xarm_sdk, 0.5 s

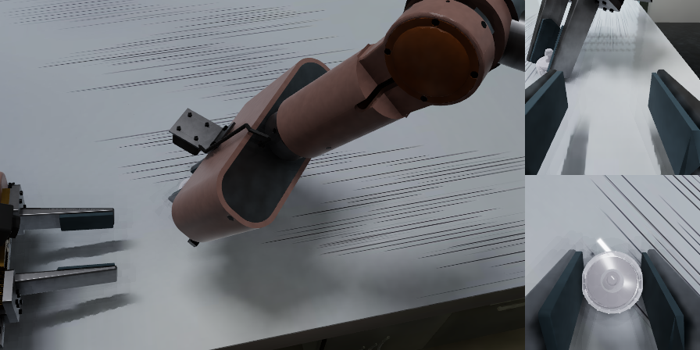R 494 55 18, 37 45 -81, 77 -64 0, 29. L 437 139 39, 0 -98 -22, -100 0 0, 44. Camera 209 49 433, 56 -12 -82, -20 -98 0
right.set_servo_cartesian([493.6, 55.1, 18.1, -179.9, -35.5, 50.1])
right.set_gripper_position(312)
left.set_servo_cartesian([437.3, 139.1, 38.7, 179.0, -77.5, -89.2])
left.set_gripper_position(482)

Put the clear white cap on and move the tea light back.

right.set_servo_cartesian([557.7, 26.8, 17.5, -180.1, -34.7, 50.0])
right.set_gripper_position(242)
left.set_servo_cartesian([437.4, 139.0, 38.6, 179.1, -77.5, -89.3])
left.set_gripper_position(473)
